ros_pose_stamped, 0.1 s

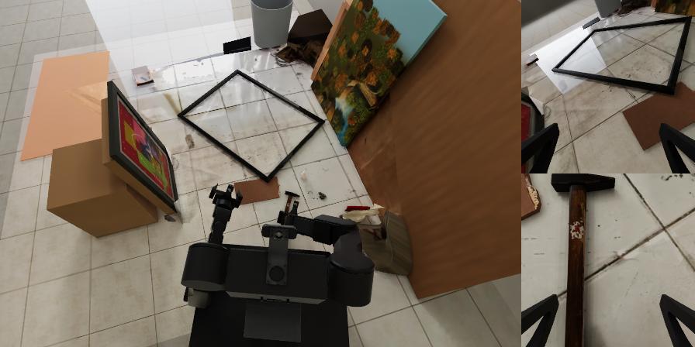R 403 -100 53, 51 -13 -85, -23 -97 1, 99. L 442 231 290, 93 0 -37, -13 -94 -31, 99. Camera -151 33 1485, 50 3 -87, 6 -100 -1
right_pose: {position: {x: 0.4034, y: -0.0998, z: 0.0532}, orientation: {x: 0.955, y: -0.112, z: 0.271, w: 0.035}}
right_gripper: {position: 0.0991}
left_pose: {position: {x: 0.4424, y: 0.2308, z: 0.2899}, orientation: {x: -0.817, y: 0.142, z: -0.551, w: 0.097}}
left_gripper: {position: 0.0992}

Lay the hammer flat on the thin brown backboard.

right_pose: {position: {x: 0.3940, y: -0.0773, z: 0.0503}, orientation: {x: 0.960, y: -0.113, z: 0.254, w: 0.033}}
